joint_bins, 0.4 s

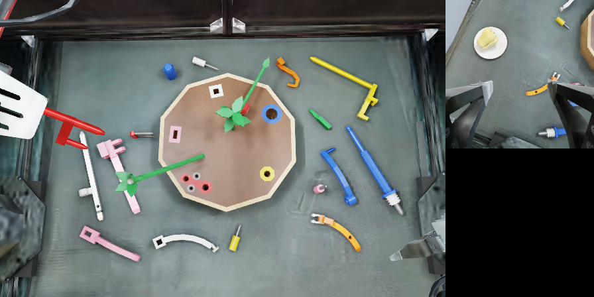R joints 15 -46 46 4 59 -8, -76 -245 217, -19 48 -86, 93 38 0, 62. L joints 9 -14 -3 42 112 -41, 169 266 378, 59 25 -77, 27 83 48, 10. Camera 2 5 718, 22 1 -98, -1 -100 -1

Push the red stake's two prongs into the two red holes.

128 128 128 128 128 128 255 101 166 96 148 144 132 0
